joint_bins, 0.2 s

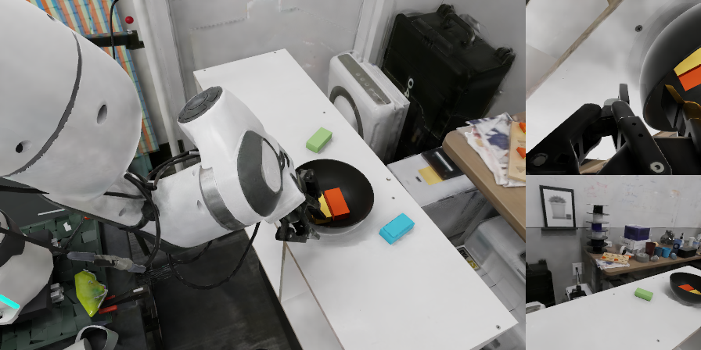R joints -73 30 54 -135 -109 162 117, 553 -106 364, 49 -13 -86, 61 75 24, 37. Camera 339 -445 974, 20 61 -77, 95 -31 0

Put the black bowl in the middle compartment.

128 129 128 128 127 128 128 107
